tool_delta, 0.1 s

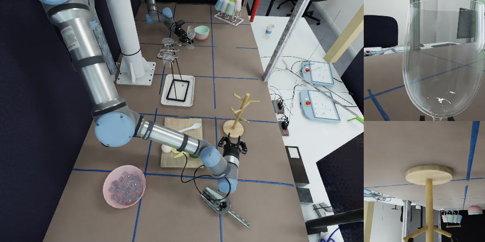R 274 849 484, 31 31 90, -95 0 33, 50. L 82 949 1493, 71 26 -66, -68 0 -73, 32. Camera 1001, 0 82 57, 100 0 0

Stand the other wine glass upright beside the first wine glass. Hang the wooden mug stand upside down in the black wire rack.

R500500500500500500499 L500500473
